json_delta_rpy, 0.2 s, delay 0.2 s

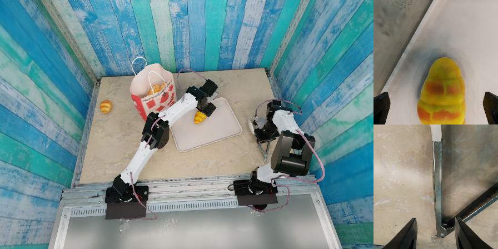R 211 -368 62, -5 1 -100, 22 -98 -2, 33. L 431 -99 71, 38 -19 -90, -67 -73 -13, 83. Camera -190 11 980, 49 -1 -87, -5 -100 -2

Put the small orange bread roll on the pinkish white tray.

{"right": {"position": {"x": 6.7, "y": -14.4, "z": 15.9}, "rotation": {"roll": -0.4, "pitch": -1.4, "yaw": 0.0}}, "left": {"position": {"x": -40.4, "y": 40.9, "z": 8.7}, "rotation": {"roll": -0.5, "pitch": -0.4, "yaw": 4.4}, "grip": 0.93}}
